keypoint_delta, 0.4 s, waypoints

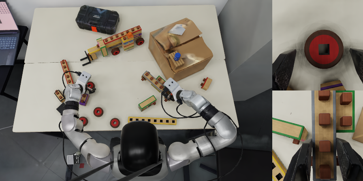R 137 914 302, -49 76 42, 66 1 75, 31. L -277 1013 366, 25 86 43, 87 -1 -49, 75. Camera 1034, -1 95 32, 100 1 0

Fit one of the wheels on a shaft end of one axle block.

R500500500521501523480500476 L503505504464502519535500480
